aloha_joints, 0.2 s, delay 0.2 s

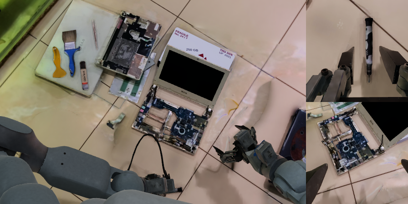R joints -26 20 -57 105 49 -5 -6, 369 -160 205, 40 58 -71, 82 -57 0, 101. L joints 28 -52 78 -108 -55 36 -30, 167 -8 88, 15 -35 -92, -93 -37 -1, 36. Camera 97 15 1467, 25 6 -97, 23 -97 0
[0.493, -0.908, 1.361, -1.884, -0.956, 0.637, -0.529, 0.35, -0.458, 0.357, -1.002, 1.830, 0.848, -0.083, -0.106, 1.00]

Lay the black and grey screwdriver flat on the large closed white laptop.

[0.511, -0.941, 1.388, -1.804, -0.931, 0.595, -0.505, 0.35, -0.458, 0.357, -1.002, 1.830, 0.848, -0.083, -0.106, 1.00]
